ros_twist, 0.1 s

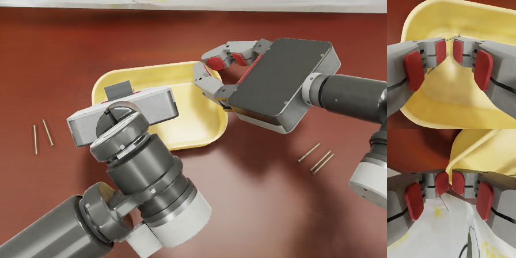R 634 52 57, 47 52 -71, -74 67 0, 9. L 579 203 22, 40 10 -91, 23 -97 0, 20. Camera 313 112 769, 27 -5 -96, -6 -100 3

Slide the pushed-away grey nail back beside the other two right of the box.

right_twist: {linear: {x: 0.000, y: 0.000, z: 0.000}, angular: {x: 0.00, y: 0.00, z: 0.00}}
right_gripper: {position: 0.009}
left_twist: {linear: {x: 0.008, y: 0.000, z: 0.003}, angular: {x: 0.00, y: 0.00, z: 0.00}}
left_gripper: {position: 0.020}
